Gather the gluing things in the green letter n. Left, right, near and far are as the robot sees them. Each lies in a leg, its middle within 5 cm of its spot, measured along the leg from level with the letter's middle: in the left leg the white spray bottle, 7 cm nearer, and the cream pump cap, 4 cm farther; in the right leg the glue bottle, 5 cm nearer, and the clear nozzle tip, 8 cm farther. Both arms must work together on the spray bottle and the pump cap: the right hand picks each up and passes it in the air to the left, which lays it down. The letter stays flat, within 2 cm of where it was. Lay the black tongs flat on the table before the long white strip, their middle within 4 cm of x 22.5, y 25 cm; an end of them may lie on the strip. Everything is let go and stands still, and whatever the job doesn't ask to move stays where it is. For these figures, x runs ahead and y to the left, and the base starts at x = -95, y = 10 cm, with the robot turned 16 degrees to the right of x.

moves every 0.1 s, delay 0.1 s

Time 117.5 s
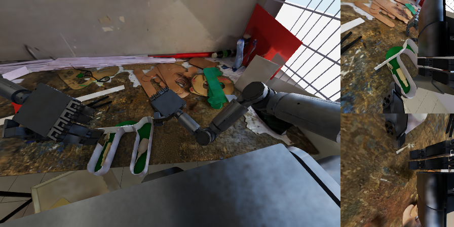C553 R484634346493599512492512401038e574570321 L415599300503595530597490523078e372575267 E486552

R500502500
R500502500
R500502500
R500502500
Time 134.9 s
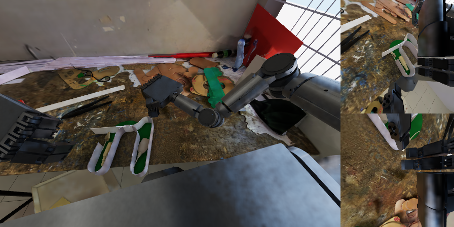C553 R482614341503600500500500400010e578548323 L398594285503596529597490523078e358580258 E486552

R499499498
R499498498499499499500
R499498498
R499498498
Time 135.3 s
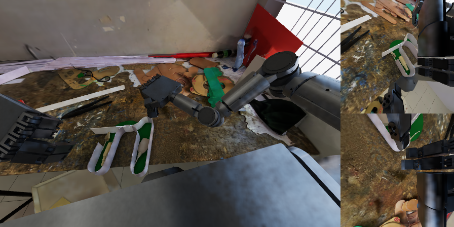C553 R481613340505600498501498400010e577546322 L398594285503596529597490523078e358580258 E486552

R499499498499500499500
R499499498
R499498498
R499499498499499500500
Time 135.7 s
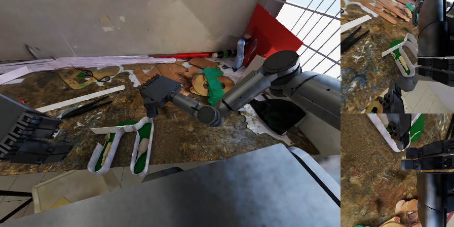C553 R481613339506600497500497400010e577546322 L398594285503596529597490523078e358580258 E486552

R499499498
R499499499
R499499498499500499500
R499499498
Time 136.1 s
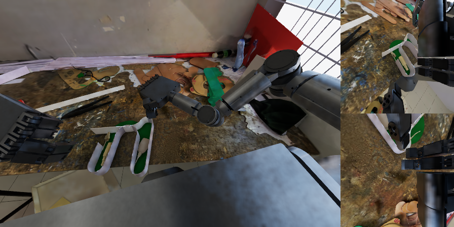C553 R480612339507600496501496400010e577545322 L398594285503596529597490523078e358580258 E486552

R499498499
hold
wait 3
R500501499500499499500e501499500
R498503497501496496500e500500500
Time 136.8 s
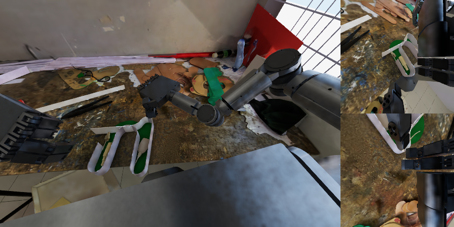C553 R480612338508600496502496400010e577545322 L398594285503596529597490523078e358580258 E486552

R496507496502493493500e499502500
R495510494503490491500e498504500
R495512492505487489500e498505500
R494512492506484488500e497506500
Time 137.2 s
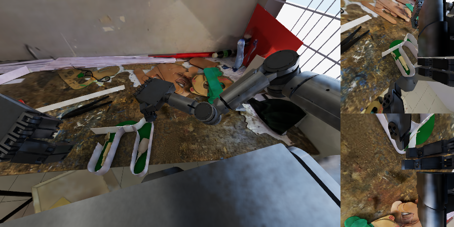C553 R478616335522597503517500401010e576546322 L398594285503596529597490523078e358580258 E486552

R492512492507482487500e497507500
R492511493509481487500e496508500
R492510493510479487500e496508500
R491508494510477488500e497508500
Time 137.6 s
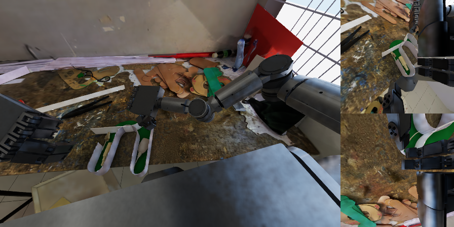C553 R475621332537589526546506412010e574549322 L398594285503596529597490523078e358580258 E486552

R490506495510477490500e497508500
R490505497511478491500e496508500
R490504496511478493500e496508500
R490502496509479494500e497507500
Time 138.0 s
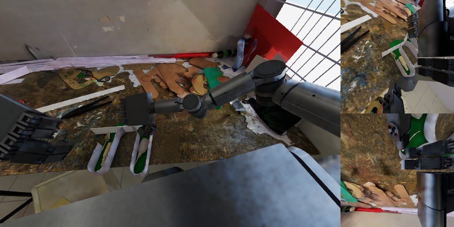C553 R471623331536578550572511432010e573552322 L398594285503596529597490523078e358580258 E486552

R491501496509481495500e497506499
R491501496508483497500e498506500
R493500497506486498500e498505500
R495500497504490499500e499503500
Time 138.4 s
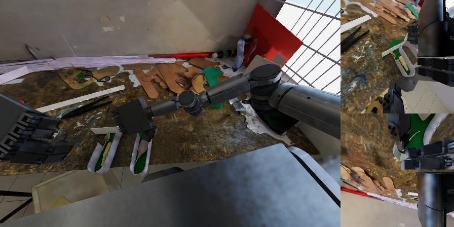C553 R467624329522567571590513459010e572555322 L398594285503596529597490523078e358580258 E486552

R497500498502495500500e499502500
Re499500500
hold
hold
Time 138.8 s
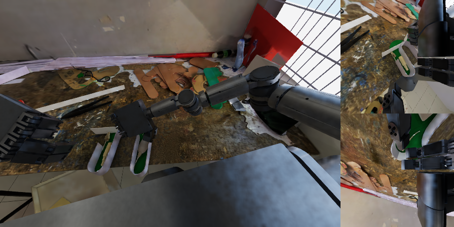C553 R466624329519566573592514463010e572556322 L398594285503596529597490523078e358580258 E486552

hold
hold
R500500500500500500520
R500500500500500500520
R500500500500500499505
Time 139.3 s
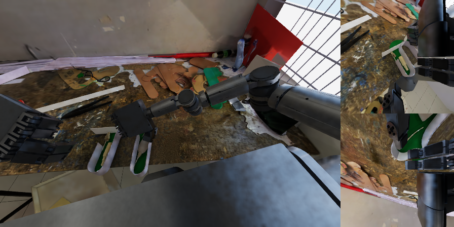C553 R466624329519566573592514463032e572556322 L398594285503596529597490523078e358580258 E486552

hold
hold
hold
R500494501
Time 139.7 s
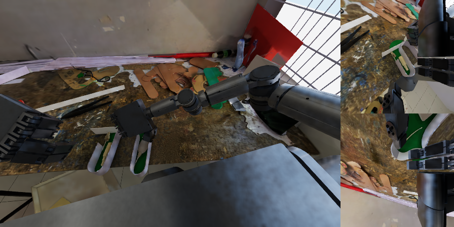C553 R466623329519566573592514463032e571555322 L398594285503596529597490523078e358580258 E486552

R500488501
R500486501
R500486501
R500486500
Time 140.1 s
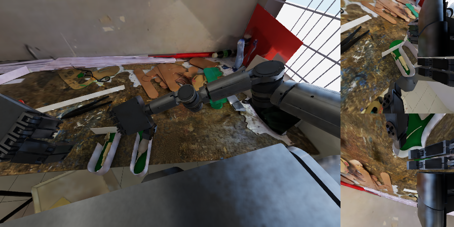C553 R466618329520566573592514463032e571550321 L398594285503596529597490523078e358580258 E486552

R500486501
R500486501
R500489501
R500490501500500500530
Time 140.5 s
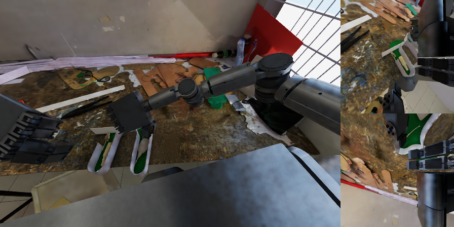C553 R466613329519566573592514463032e571545320 L398594285503596529597490523078e358580258 E486552

R500487500500500500530
R500486500500500500509
R500487500
R500487501
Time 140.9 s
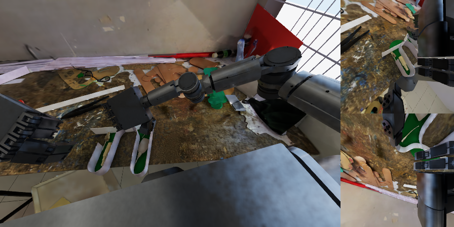C553 R466607329519566573592514463063e572541319 L398594285503596529597490523078e358580258 E486552

R500486501
R500486500
R500487501
R500493501
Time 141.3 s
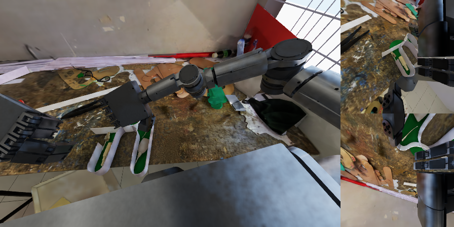C553 R466602329519566572592513464063e572537318 L398594285503596529597490523078e358580258 E486552

hold
hold
hold
hold
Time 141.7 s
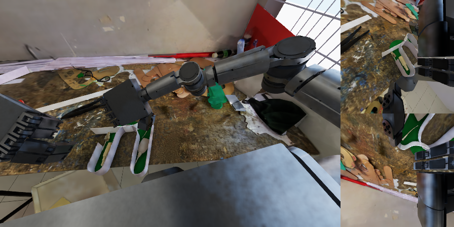C553 R466601329519566573592513463063e572536318 L398594285503596529597490523078e358580258 E486552

hold
hold
hold
hold
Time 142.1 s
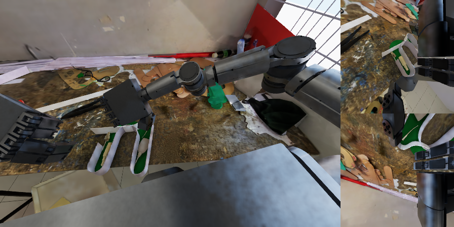C553 R466601329519566573592513463063e572536318 L398594285503596529597490523078e358580258 E486552

hold
hold
hold
hold
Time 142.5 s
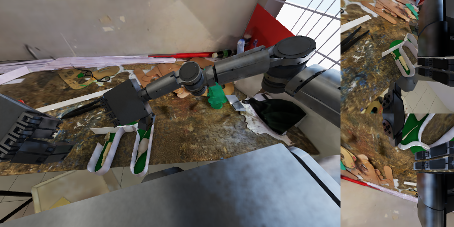C553 R466601329519566573592513463063e572536318 L398594285503596529597490523078e358580258 E486552

hold
hold
hold
hold
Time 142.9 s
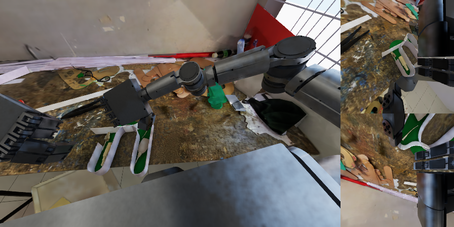C553 R466601329519566573592513463063e572536318 L398594285503596529597490523078e358580258 E486552

done
